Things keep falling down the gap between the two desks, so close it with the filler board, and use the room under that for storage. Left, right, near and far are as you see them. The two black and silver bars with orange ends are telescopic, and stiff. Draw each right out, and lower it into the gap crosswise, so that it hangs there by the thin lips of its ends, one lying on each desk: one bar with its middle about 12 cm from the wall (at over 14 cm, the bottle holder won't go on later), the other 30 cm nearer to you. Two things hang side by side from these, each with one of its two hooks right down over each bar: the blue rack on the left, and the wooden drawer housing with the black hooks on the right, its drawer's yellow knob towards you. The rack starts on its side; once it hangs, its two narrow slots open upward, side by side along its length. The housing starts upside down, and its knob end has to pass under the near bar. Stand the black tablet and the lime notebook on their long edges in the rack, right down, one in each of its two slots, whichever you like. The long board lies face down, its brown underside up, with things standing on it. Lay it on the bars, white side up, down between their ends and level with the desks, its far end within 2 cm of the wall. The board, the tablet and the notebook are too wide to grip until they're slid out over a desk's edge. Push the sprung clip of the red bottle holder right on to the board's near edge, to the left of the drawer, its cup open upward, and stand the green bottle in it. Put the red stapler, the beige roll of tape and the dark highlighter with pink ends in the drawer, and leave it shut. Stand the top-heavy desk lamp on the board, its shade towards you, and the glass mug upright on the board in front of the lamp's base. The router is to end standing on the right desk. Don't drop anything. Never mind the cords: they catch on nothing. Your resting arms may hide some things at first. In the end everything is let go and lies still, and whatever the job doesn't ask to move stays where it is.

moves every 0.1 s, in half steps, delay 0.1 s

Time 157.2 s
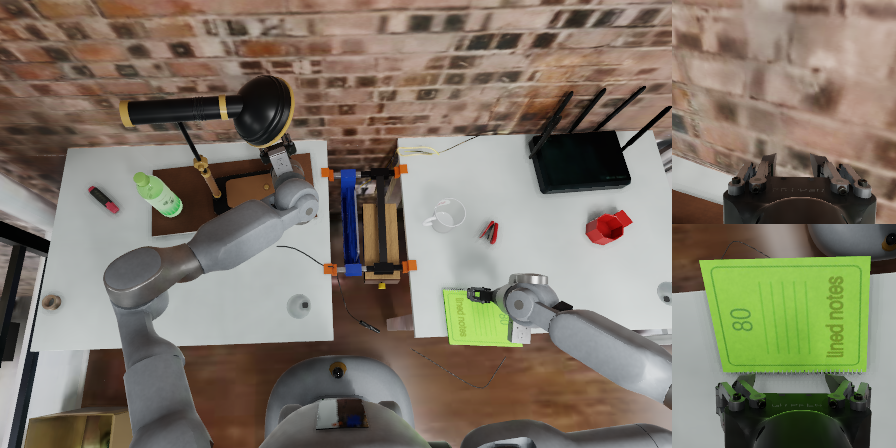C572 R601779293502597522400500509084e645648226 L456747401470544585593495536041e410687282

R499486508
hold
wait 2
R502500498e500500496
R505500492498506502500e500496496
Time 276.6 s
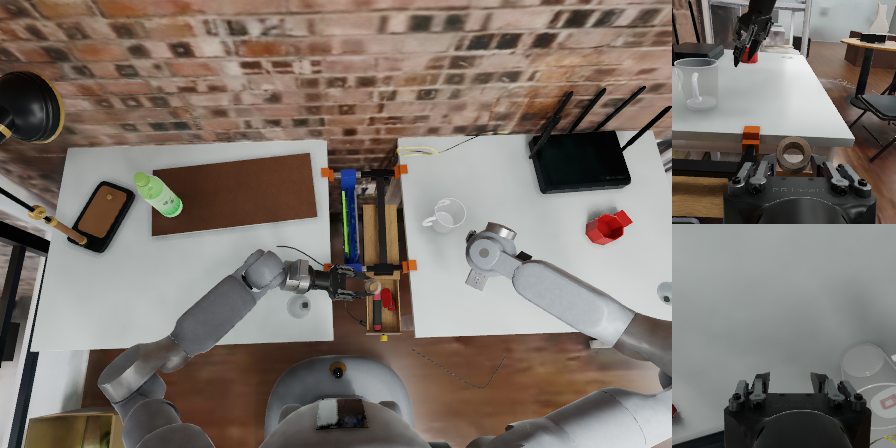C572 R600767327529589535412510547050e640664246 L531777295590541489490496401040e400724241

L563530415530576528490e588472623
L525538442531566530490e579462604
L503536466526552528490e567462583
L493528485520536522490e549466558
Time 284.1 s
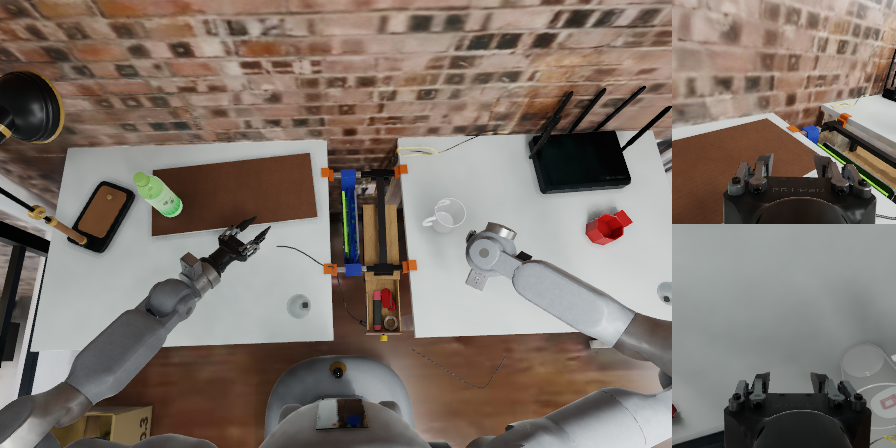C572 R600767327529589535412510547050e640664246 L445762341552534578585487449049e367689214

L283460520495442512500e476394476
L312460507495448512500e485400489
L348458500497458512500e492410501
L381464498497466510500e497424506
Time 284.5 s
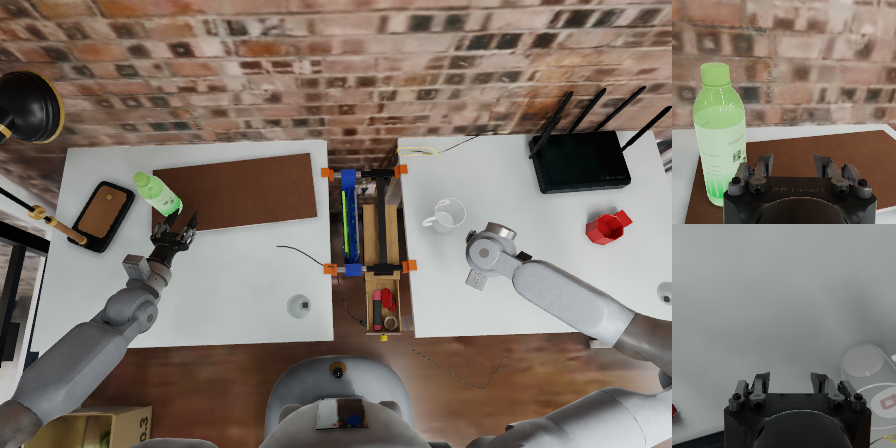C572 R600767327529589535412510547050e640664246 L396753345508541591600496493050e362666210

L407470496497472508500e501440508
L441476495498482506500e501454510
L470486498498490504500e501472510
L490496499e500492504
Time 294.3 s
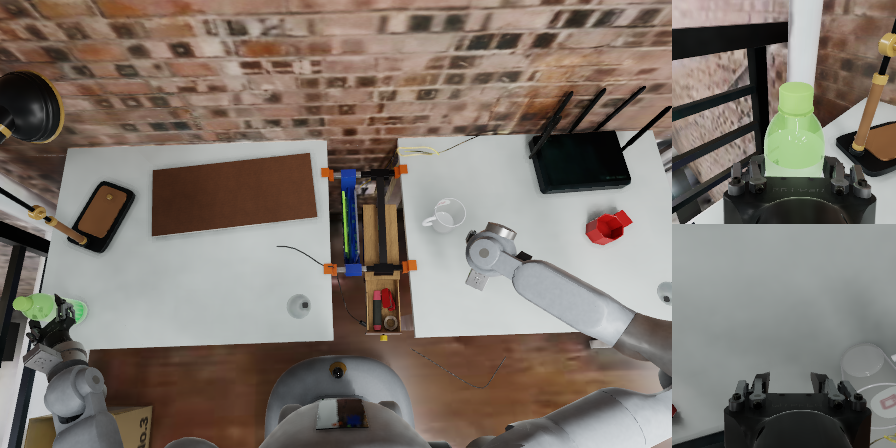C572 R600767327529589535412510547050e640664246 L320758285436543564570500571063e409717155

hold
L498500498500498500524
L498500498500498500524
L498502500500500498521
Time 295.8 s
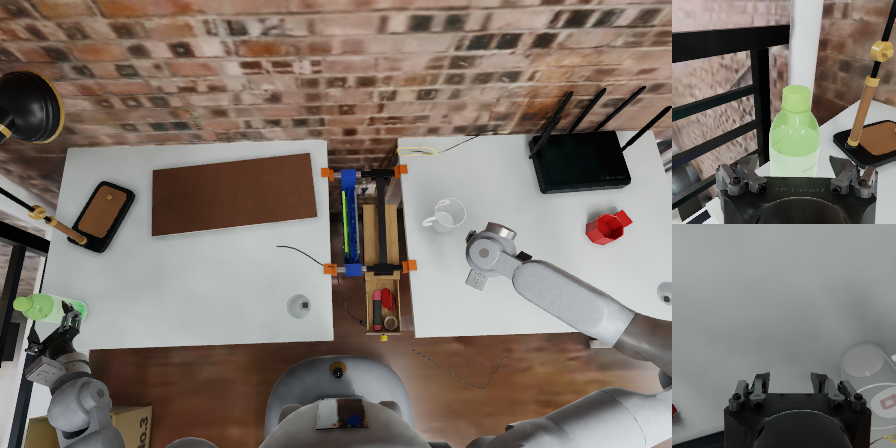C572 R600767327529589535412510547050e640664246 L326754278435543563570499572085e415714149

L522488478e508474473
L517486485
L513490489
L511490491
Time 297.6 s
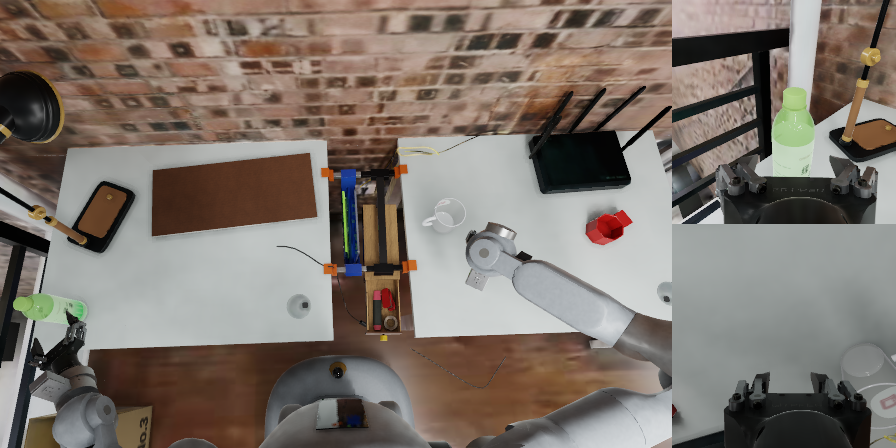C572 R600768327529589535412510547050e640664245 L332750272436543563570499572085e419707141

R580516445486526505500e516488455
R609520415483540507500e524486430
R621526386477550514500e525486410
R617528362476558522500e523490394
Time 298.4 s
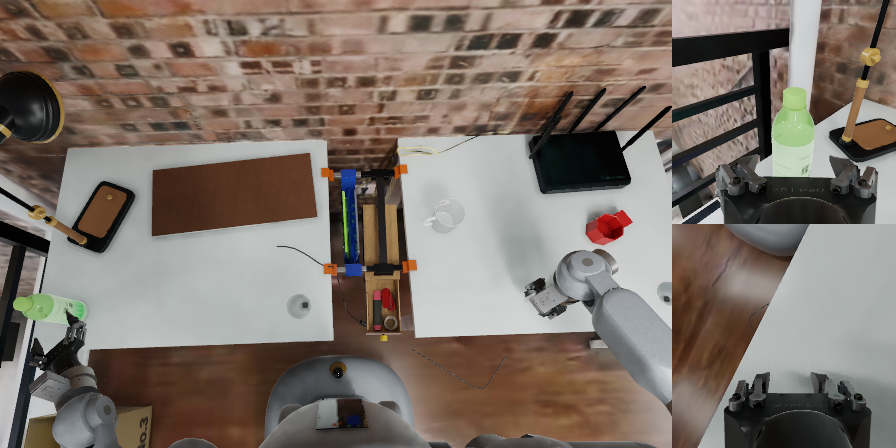C572 R631777281506599492459510591050e646662210 L332750272436543563570499572085e419707141

R468530380492574555500e475546368
R448526408499570556500e466550378
R436520435503566556500e459554391
R434514457506560554500e454556405
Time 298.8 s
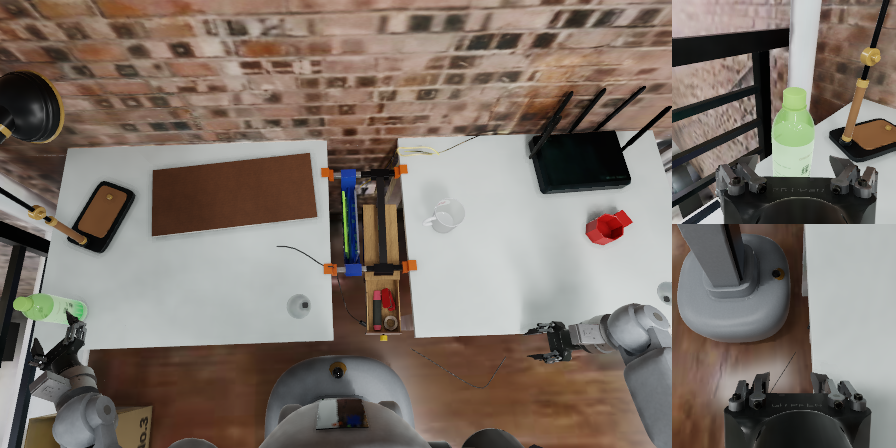C572 R622782259461592496506507600050e641671185 L332750272436543563570499572085e419707141

R440508477508552548500e453554422
R449506488507542538500e459548441
R462502497506530528500e469536460
R478500502503518518500e480522478
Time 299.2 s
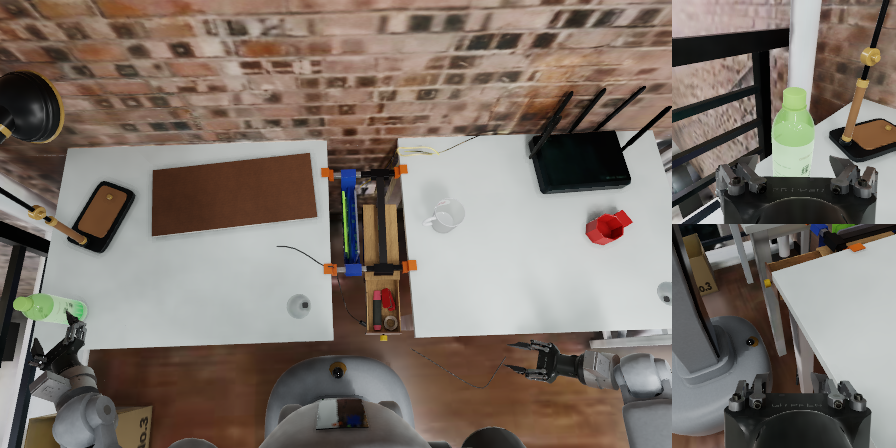C572 R610782256436575518537509592050e633680170 L332750272436543563570499572085e419707141

R494502502502506506500e493510493
hold
hold
hold
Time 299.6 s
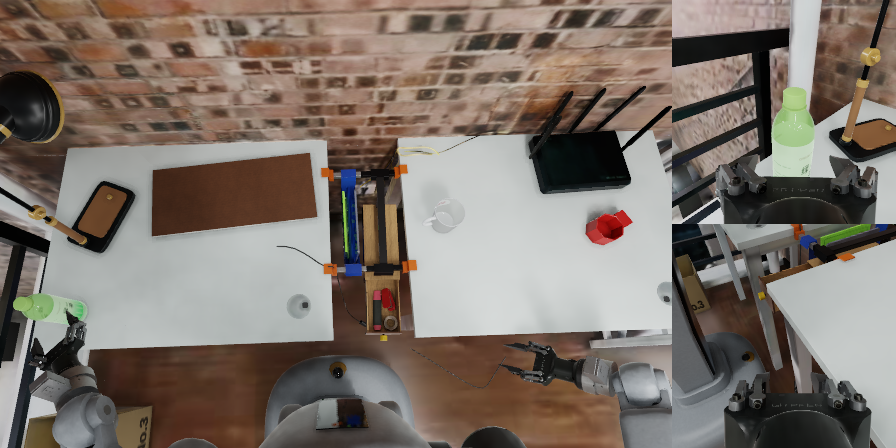C572 R609782256433571523541510591050e630683167 L332750272436543563570499572085e419707141

hold
R496504496498506504500e496504494
R483512489495520516500e482518481
R464526483492538531500e463536467
R444538474487554543500e444554452
R426548476485566557500e425568446
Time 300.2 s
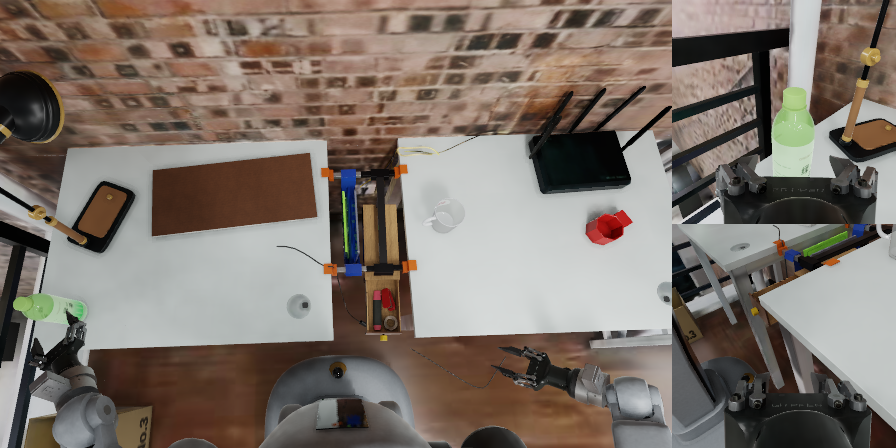C572 R604785254428561534556521581050e625688163 L332750272436543563570499572085e419707141

R406556484482572570500e408582449
R391562491480576576500e392590457
R374562500479574582500e379592468
R358564510479568586500e372592482
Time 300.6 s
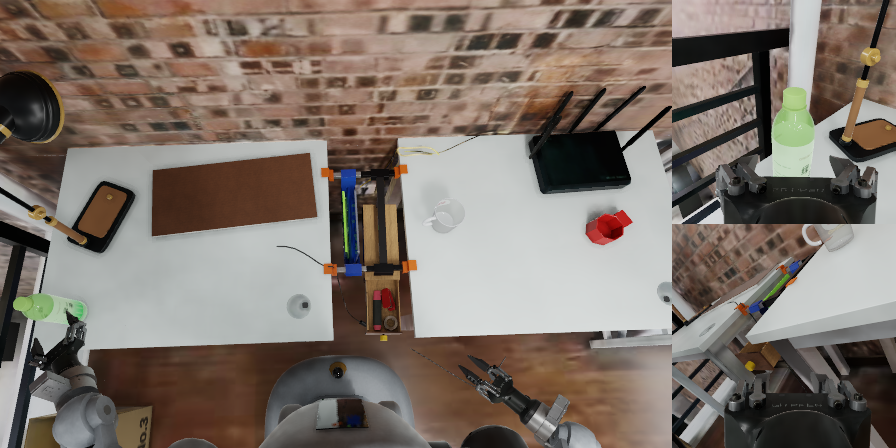C572 R586795253432530567567562540050e606704154 L332750272436543563570499572085e419707141

R349558522481562586500e371588498
R346550529483552582500e376576508
R352538530484542574500e387562517
R368526531487532563500e403548520
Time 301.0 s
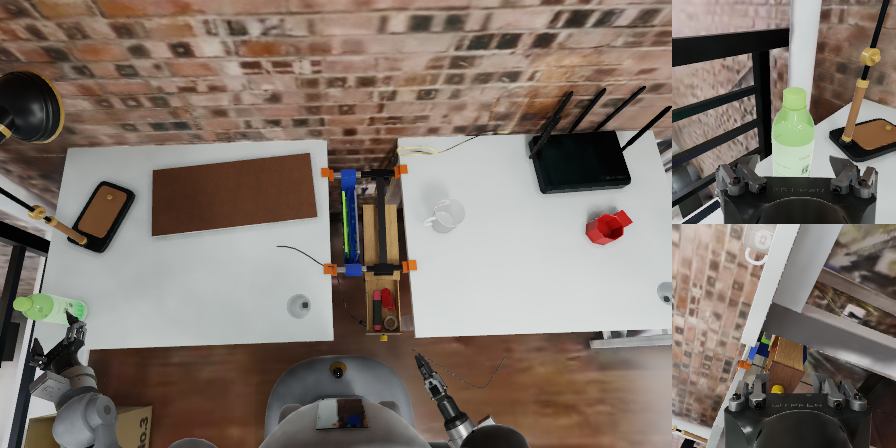C572 R557807257456506590528596507050e581720153 L332750272436543563570499572085e419707141

R396518525490522547500e427534518
R435508515494512527500e457520514
R474504506499504510500e484508505
hold
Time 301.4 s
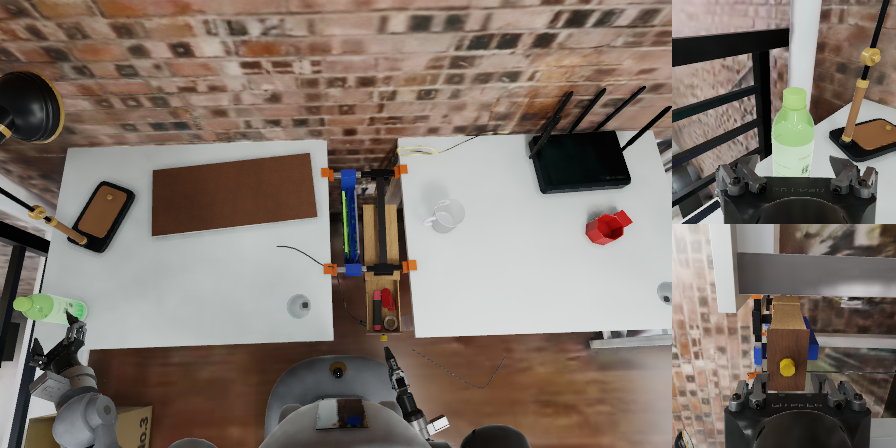C572 R539810262468500595500600500050e568726156 L332750272436543563570499572085e419707141

hold
hold
hold
R502498502500500500484
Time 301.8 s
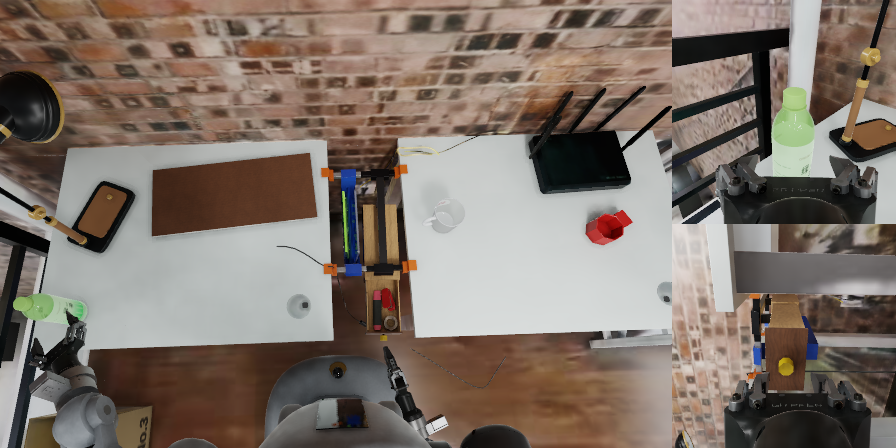C572 R539810262468500595499600500050e568727156 L332750272436543563570499572085e419707141

R502498504500500500484
R496498524500500500489
R490500545
R492494547
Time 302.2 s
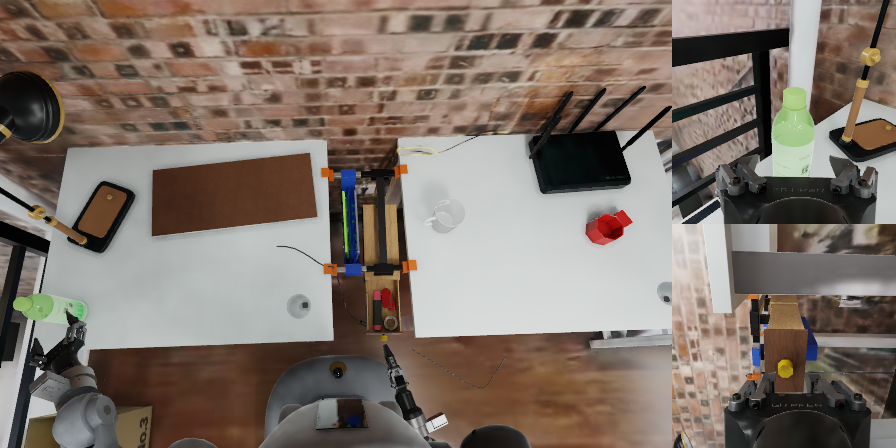C572 R539810264468501595500600499035e567727157 L332750272436543563570499572085e419707141

R495494533e483510509
R498500544e483514515
R502500568
R503494558
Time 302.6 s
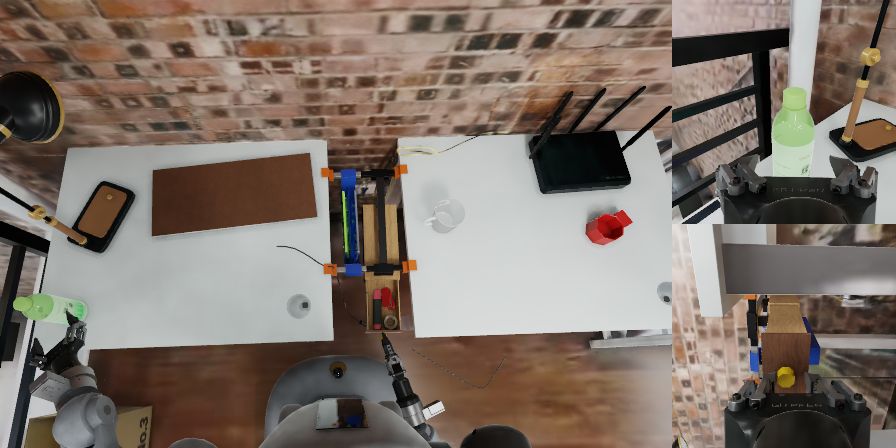C572 R537811273468501595499600499035e565730160 L332750272436543563570499572085e419707141

R503492558
R501498566
R503494560
R503492558
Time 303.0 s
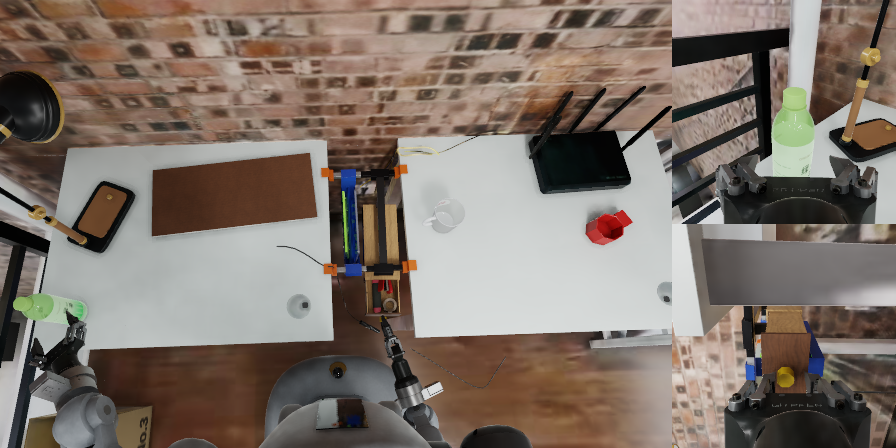C572 R537810285468501595499600499035e565734165 L332750272436543563570499572085e419707141

R503498566
R503496558
R503496558
R501502564
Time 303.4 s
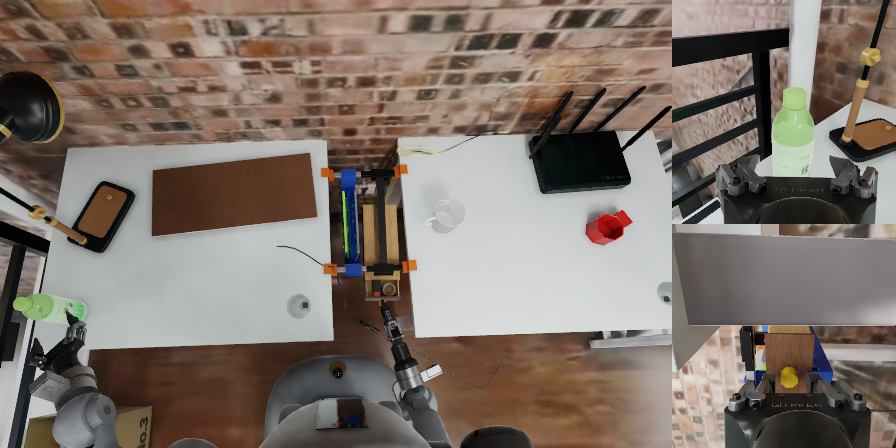C572 R537810296468500595499600500035e565737171 L332750272436543563570499572085e419707141

R503496556
R503494536
R502500526
R502500528
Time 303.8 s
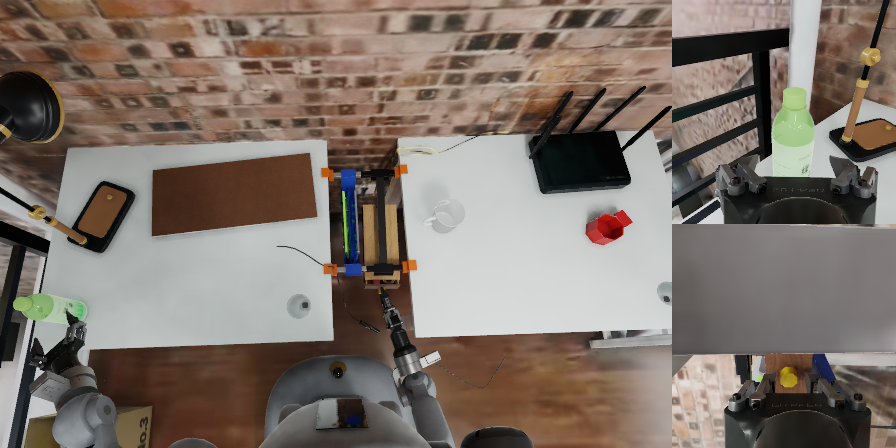C572 R537809305468500595499600500035e565740176 L332750272436543563570499572085e419707141

R502500526
R503500516
R503500508
R507500487
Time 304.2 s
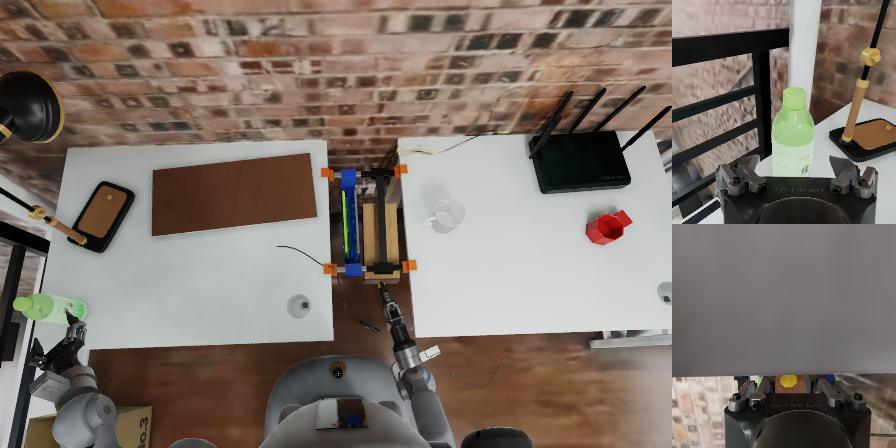C572 R537810308468500595499600500034e564741178 L332750272436543563570499572085e419707141

R512500475
R511500467
R510500471
R508500479
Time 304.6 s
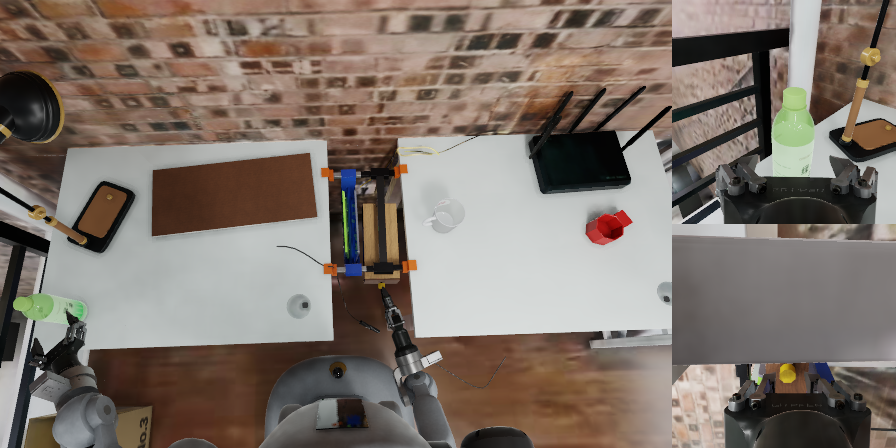C572 R539810303468500595499600500034e565739175 L332750272436543563570499572085e419707141

R509500483
R507500483
R507500483
R507500483
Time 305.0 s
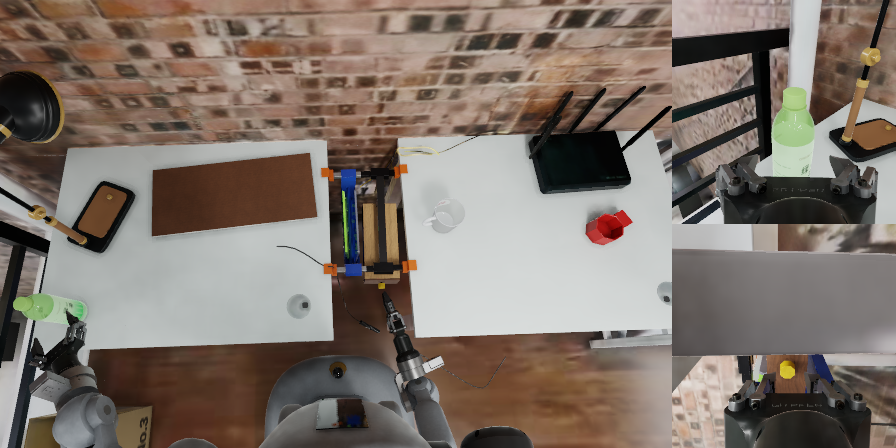C572 R539810300468500595499600500034e566738173 L332750272436543563570499572085e419707141

R507498485
R505500492
R504498498
hold
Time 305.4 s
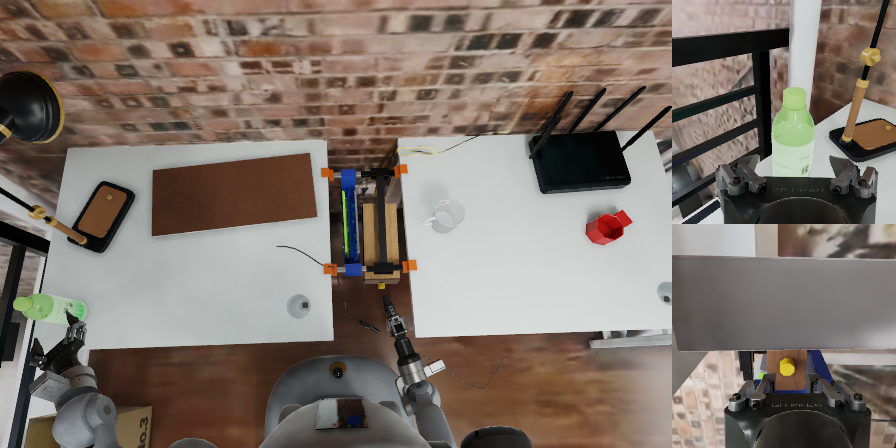C572 R540810298468500595499600500034e566738172 L332750272436543563570499572085e419707141

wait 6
L527492512502502498500
L552486522506506496500
L562484525505508494500
L537490515504504496500
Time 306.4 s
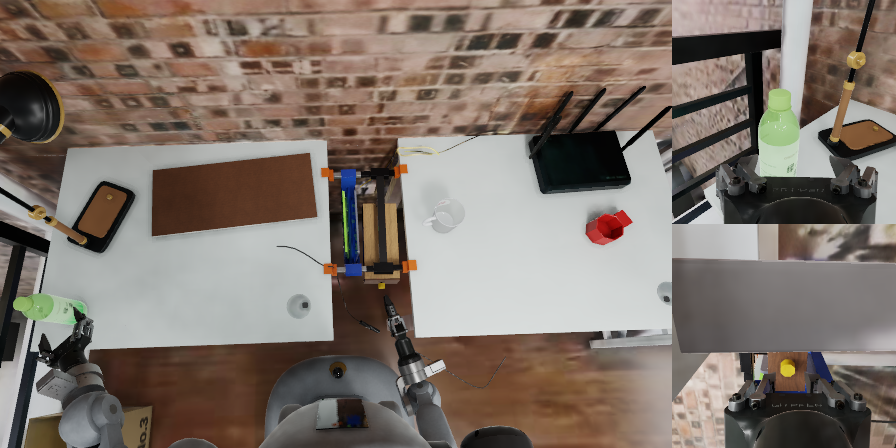C572 R540809298468500595499600500034e566738172 L338748275438543566571496570085e420707141

L531490514
L531492512504502498500e496488494
L533490515504504496500e493486493
L523496508
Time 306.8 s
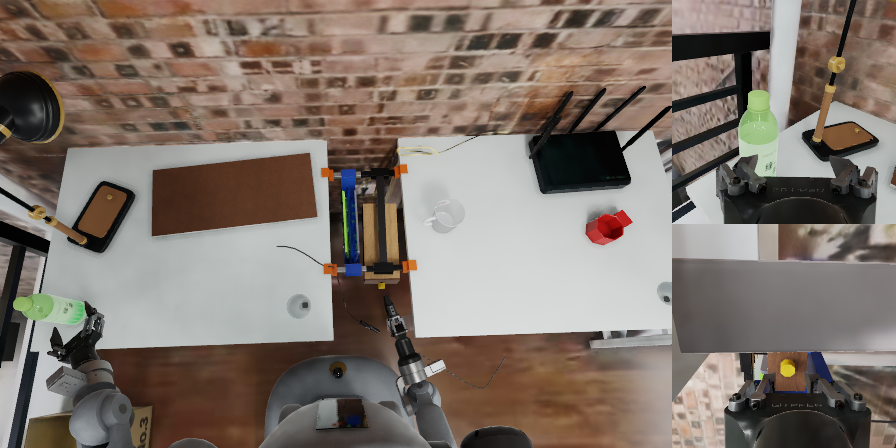C572 R540809298468500595499600500034e566738172 L345746278440542568573493568085e421707140

L521496508502502498500
L517496507
L514496505502502500500
L515496507e494490497
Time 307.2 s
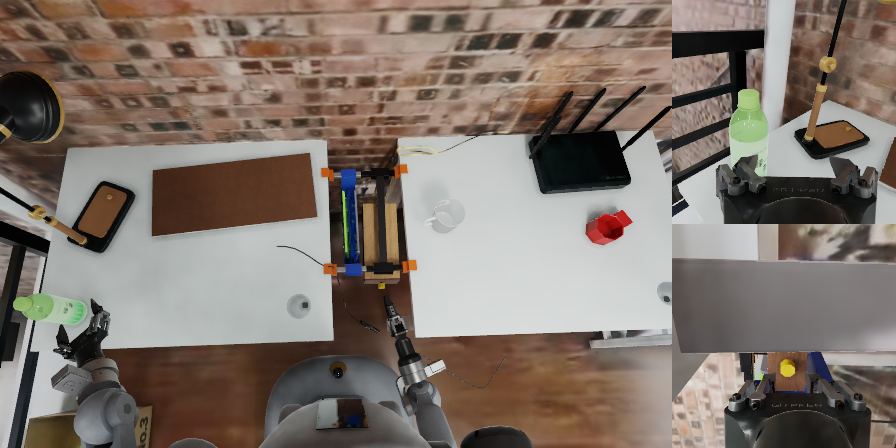C572 R540809298468500595499600500034e566738172 L349745279442543569574492567085e420706140

L514496505502502498500e492488497
L512496505
L506498502
hold
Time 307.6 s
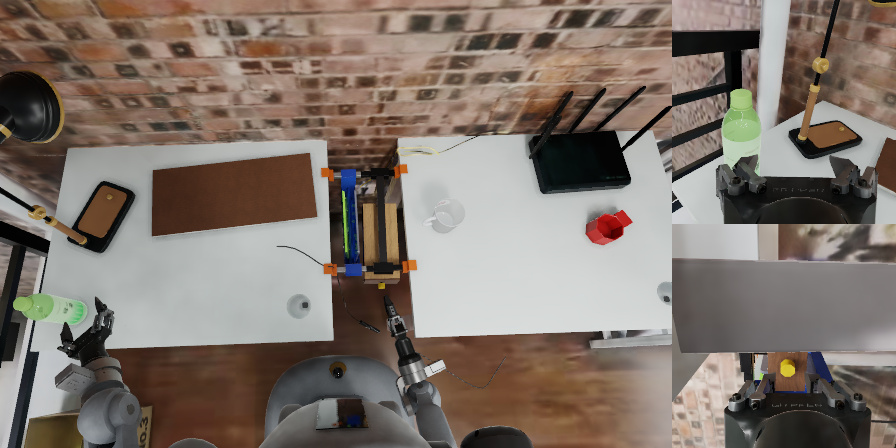C572 R540809298468500595499600500034e566738172 L351744280443542570574490566085e420705139

hold
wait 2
L498500502e498500500
L493500507498504504500e486496503
L487500517497508508500e470490506
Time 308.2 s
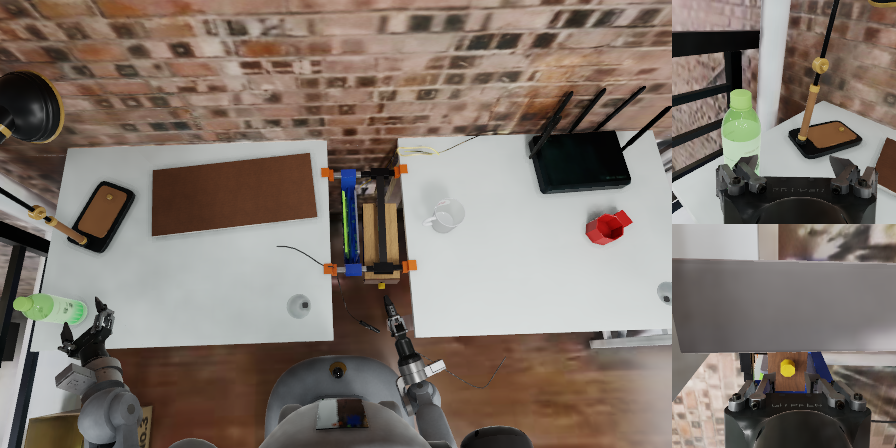C572 R540809298468500595499600500034e566738172 L352744281443542571575491566085e418704140

L480504522493510515500e457484512
L478504530491514519500e443478517
L475508538488518521500e432472522
L472506546486522525500e422466530
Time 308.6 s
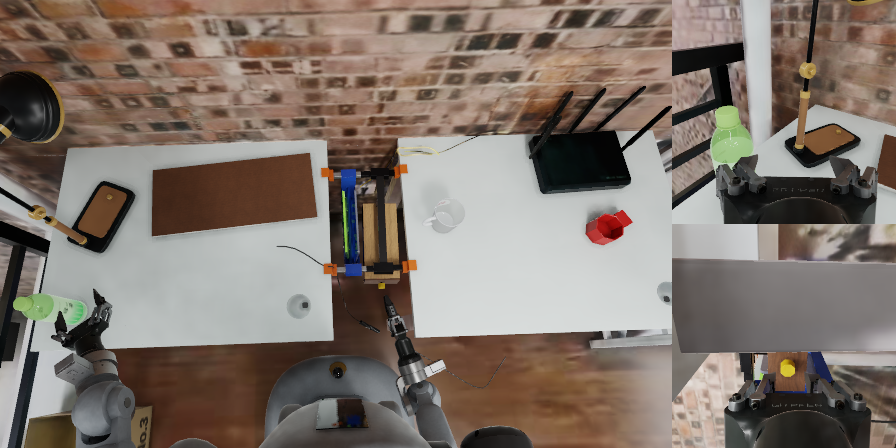C572 R540809298468500595499600500034e566738172 L348743287445539574581503559085e409700143

L473506556486524529500e415460539
L477508564485528533500e410454550
L482510574481534536500e409448562
L487512581481536540500e408442574
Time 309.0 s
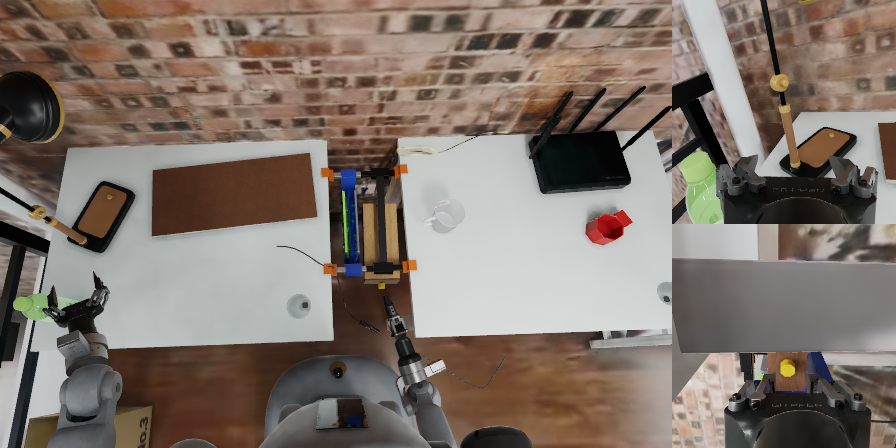C572 R540809298468500595499600500034e566738172 L344743300452534581588527540085e391692152

L493512589481540542500e409438586
L506520594477544542500e416434599
L512520599478546546500e423432613
L524526602478550548500e434432624
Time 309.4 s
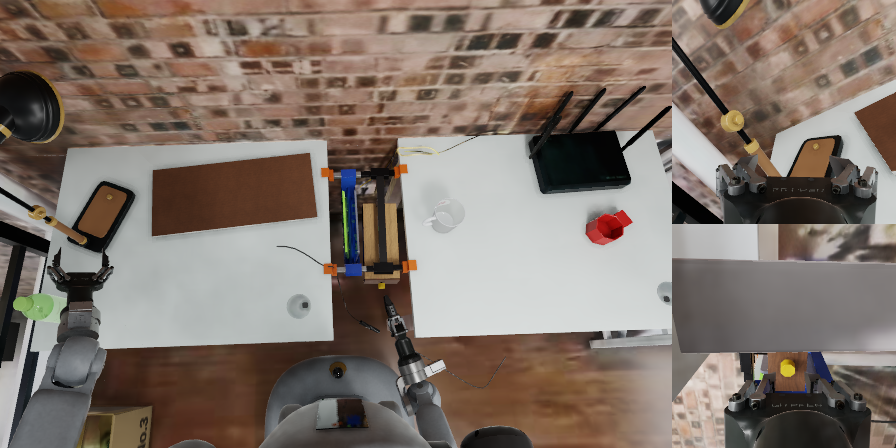C572 R540809298468500595499600500034e566738172 L345744321469533589581558506085e373679171

L535534604476554548500e447434635
L542538601474556548500e460434644
L548542598474556550500e476436650
L556546596474558552500e493444655
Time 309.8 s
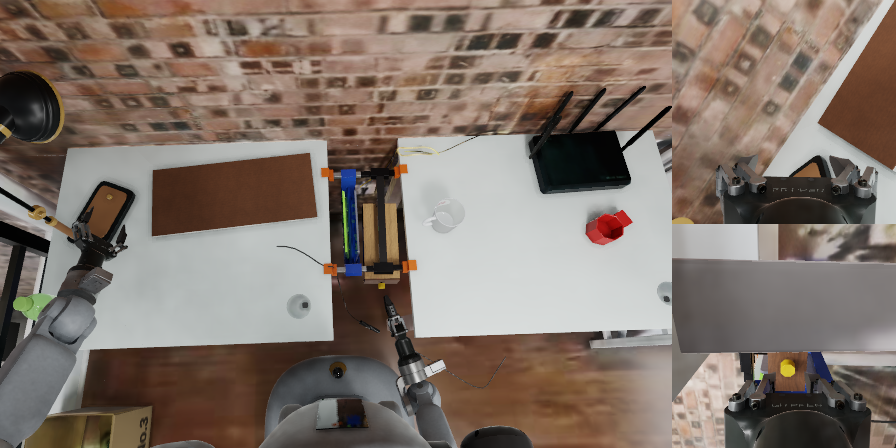C572 R540809298468500595499600500034e566738172 L356750343494542590550580466085e363665199

L562548593474558552500e509450658
L563548587476558552500e525454658
L565548581476558552500e541460655
L564548577476556552500e556470648
